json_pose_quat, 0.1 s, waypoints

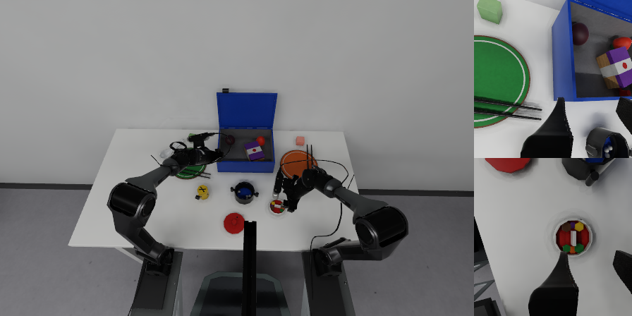R 210 -164 93, 9 27 -96, 97 -23 3, 56. L 378 122 139, 53 -33 -78, -6 -93 35, 65. Camera -194 15 988, 55 1 -83, 1 -100 -1
{"right": {"position": [0.210, -0.164, 0.093], "rotation": [0.077, -0.777, -0.614, -0.119], "gripper": 0.056}, "left": {"position": [0.378, 0.122, 0.139], "rotation": [0.180, 0.944, 0.020, 0.275], "gripper": 0.065}}

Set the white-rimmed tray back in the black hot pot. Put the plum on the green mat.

{"right": {"position": [0.206, -0.165, 0.091], "rotation": [0.085, -0.774, -0.619, -0.108]}, "left": {"position": [0.400, 0.107, 0.138], "rotation": [0.115, 0.949, -0.095, 0.277]}}
